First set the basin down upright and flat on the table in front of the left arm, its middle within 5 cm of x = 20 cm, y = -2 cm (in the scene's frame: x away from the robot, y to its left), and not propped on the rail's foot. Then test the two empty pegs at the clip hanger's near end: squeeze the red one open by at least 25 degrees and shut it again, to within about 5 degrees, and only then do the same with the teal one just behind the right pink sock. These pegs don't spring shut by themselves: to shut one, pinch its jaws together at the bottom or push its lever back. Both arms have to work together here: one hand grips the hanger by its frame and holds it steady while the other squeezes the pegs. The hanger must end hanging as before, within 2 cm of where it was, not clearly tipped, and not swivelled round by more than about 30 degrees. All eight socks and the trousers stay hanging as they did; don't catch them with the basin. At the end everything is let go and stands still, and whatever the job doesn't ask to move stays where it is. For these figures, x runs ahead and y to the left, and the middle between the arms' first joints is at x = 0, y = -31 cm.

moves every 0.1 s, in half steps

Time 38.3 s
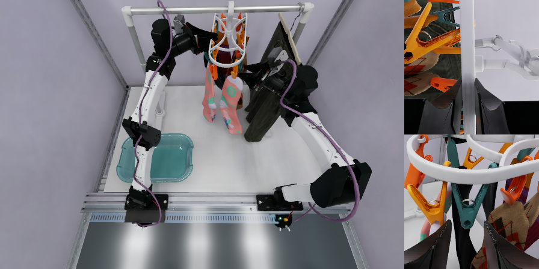C560 R530606378420476556560476576033 L507594410586484549493402481012

R490452510514512540500
R492450502514512545500
R496454502511510541500
R499452502510508535500
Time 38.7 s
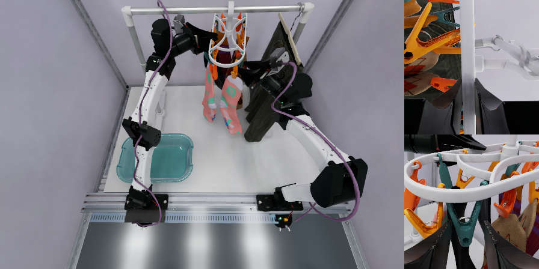C560 R529602378429462559568483571033 L507594410586484549493402481012

R499464502507504525500
R498480503505502516500
R495492504501500510500
R494500503501498507500
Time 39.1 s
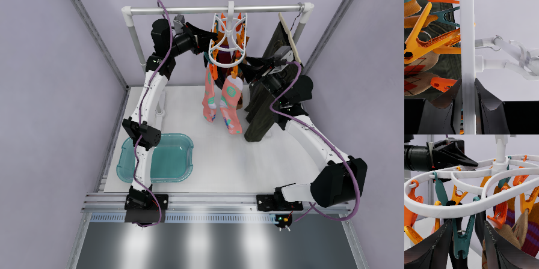C560 R530598378433455560571486569033 L507594410586484549493402481012

R491502504
R491504504
R492506502
R495504502
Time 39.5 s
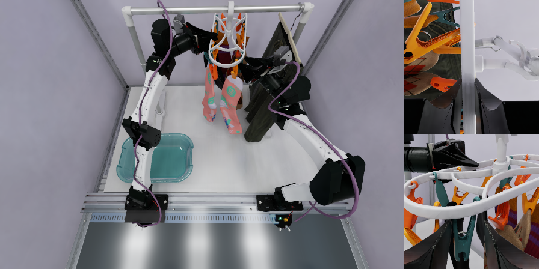C560 R529598379434454559571487570033 L507594410586484549493402481012

hold
R499496497
hold
hold
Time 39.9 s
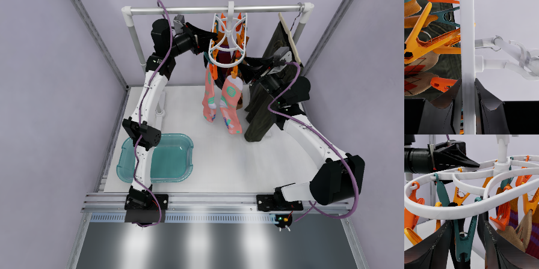C560 R529598379434454559571488570033 L507594410586484549493402481012

hold
R500498500500500500493
R501498503500500500493
R502498501501500498482
R501498503500500500486
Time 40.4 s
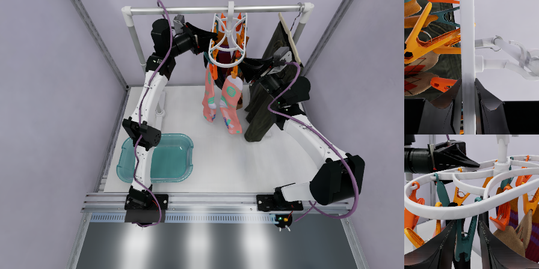C560 R529598379434454559571488569020 L507594410585484549493402481012

R502496501500500500490
hold
R497498498
R497498498
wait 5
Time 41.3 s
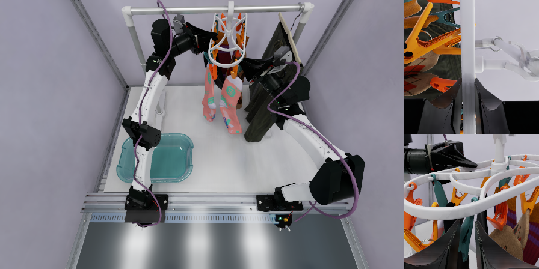C560 R529598379435454560571488569015 L507594410585484550493402481012

hold
hold
hold
hold
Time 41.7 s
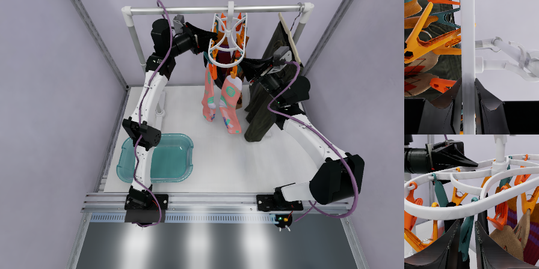C560 R529598379434454560571488569015 L507594410585484550493402481012

R501496498
R501496498
hold
hold
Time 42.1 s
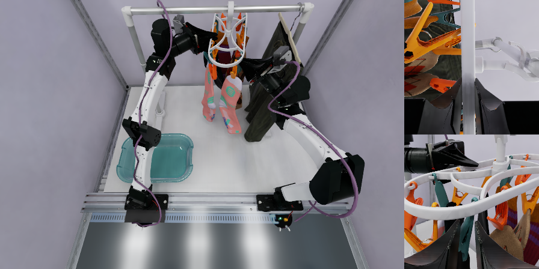C560 R529598379434454559571488570015 L507594410585484550493402481012

R501496498501500498519
R501498498500500500519
R503498499500502500515
R505502503
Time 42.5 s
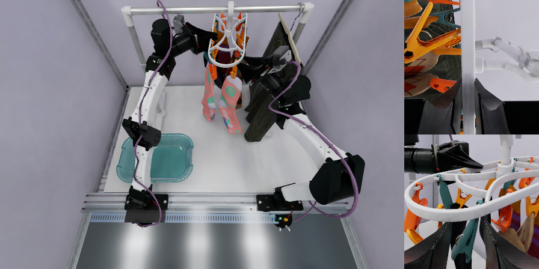C560 R528598379432454557569487571033 L507594410585484550493402481012

R507502504
R507502504
R507502504
R507508499498500496500
R507514495497496489500
R508528493494492474500
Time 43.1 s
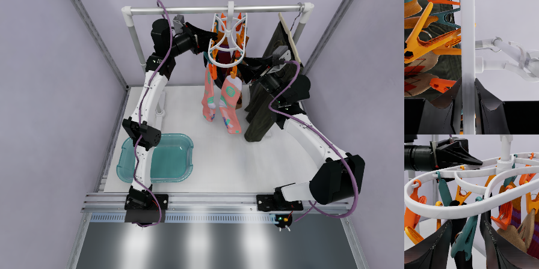C560 R528599379431457558569488572033 L507594410585484550493402481012

R505536491493488459500
R506538494497488448500
R503538495504488440500
R502542497508490445500
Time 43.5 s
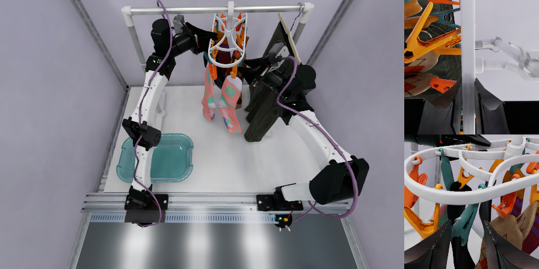C560 R529603379422473556562475575033 L507594410585484550493402481012

R502548501509492452500
R503544502505494466500
R503532502503496479500
R502516501502496488500
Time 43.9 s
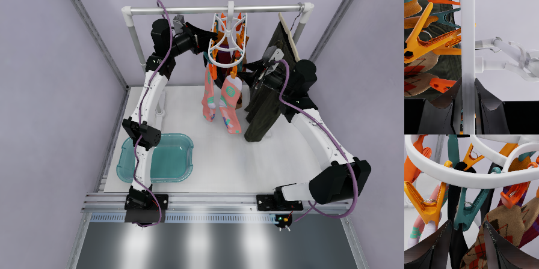C560 R529608379417484554556466576033 L507594410585484550493402481012

R502506501505498491500
R502500501506498494500
R502498501505498496500
hold
